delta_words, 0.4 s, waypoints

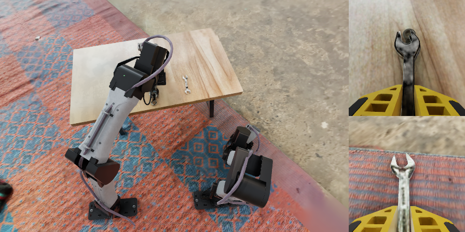R 330 862 325, 55 62 56, 71 0 -70, 11. L -90 538 461, -2 67 74, 100 0 3, 10. Camera 876, -2 89 46, 100 2 0

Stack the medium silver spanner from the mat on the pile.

R right 0 tipaway 0 close 11 L down 18 near 2 tipnear 2 tipleft 1 close 10
